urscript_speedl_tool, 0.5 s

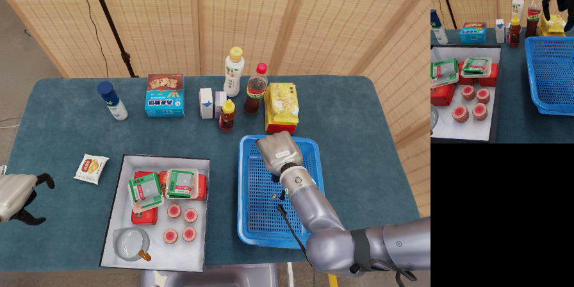R 151 613 223, -17 98 -6, -33 0 94, 70, tips -22 81 126, -36 138 136, -34 80 85, -48 80 71, -62 79 58. L -396 614 122, 18 98 0, 1 0 100, 69, tips -6 80 131, 8 138 143, 19 78 94, 34 77 79, 51 79 68. Camera 831, 2 91 42, 100 -2 0

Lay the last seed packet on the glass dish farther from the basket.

halt
